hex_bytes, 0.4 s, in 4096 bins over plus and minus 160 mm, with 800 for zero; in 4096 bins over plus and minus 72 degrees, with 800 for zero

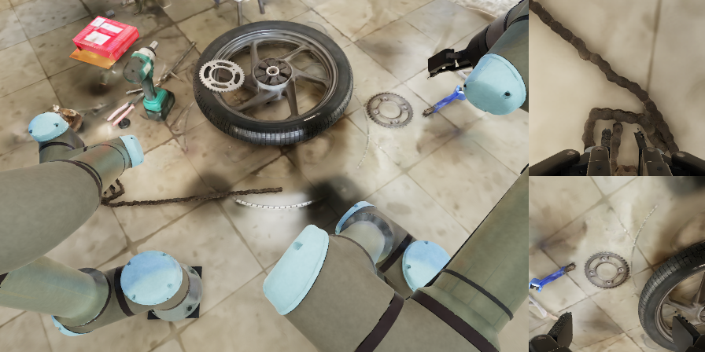R 399 513 534, 2 87 49, -100 3 -1, 88. L -512 895 452, -1 100 -1, -75 -1 -66, 22. Camera 936, -2 88 48, 100 2 0

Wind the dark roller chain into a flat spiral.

8008008008008008000008047FE80180180B2ACC0B
